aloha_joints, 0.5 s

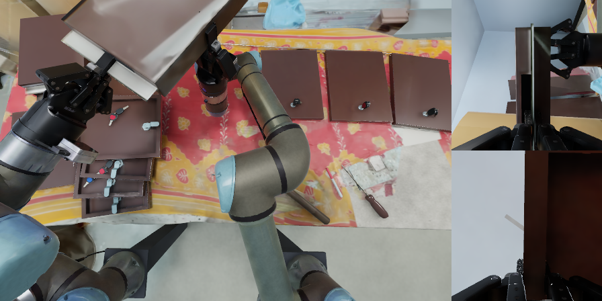R joints 108 -19 40 -289 -89 -52, 601 8 446, 3 3 100, 58 82 -4, 23. L joints 66 -105 113 -11 100 87, 535 182 440, 82 -57 4, 1 -6 -100, 5. Camera 325 -34 730, 19 0 -98, 2 -100 0
[1.144, -1.829, 1.965, -0.191, 1.745, 1.526, 0.06, 1.880, -0.339, 0.693, -5.038, -1.555, -0.916, 0.26]

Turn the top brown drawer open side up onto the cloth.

[1.106, -1.834, 2.031, -0.249, 1.694, 1.237, 0.00, 1.799, -0.535, 1.110, -5.039, -1.356, -0.862, 0.00]
